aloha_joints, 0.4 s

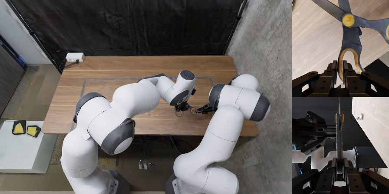R joints -22 45 -18 -104 48 59 -121, 395 -336 149, -25 97 -1, 0 -1 -100, 10. L joints -50 18 1 -114 -1 132 -54, 403 -202 166, 0 0 -100, -63 -77 0, 9. Camera -97 -27 1106, 53 2 -85, 1 -100 -2
[-0.870, 0.323, 0.025, -1.984, -0.009, 2.301, -0.937, 0.10, -0.379, 0.788, -0.323, -1.821, 0.838, 1.025, -2.118, 0.12]

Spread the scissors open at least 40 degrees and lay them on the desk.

[-0.848, 0.324, 0.015, -1.980, -0.003, 2.299, -0.820, 0.00, -0.385, 0.852, -0.291, -1.686, 0.776, 0.957, -2.108, 0.00]
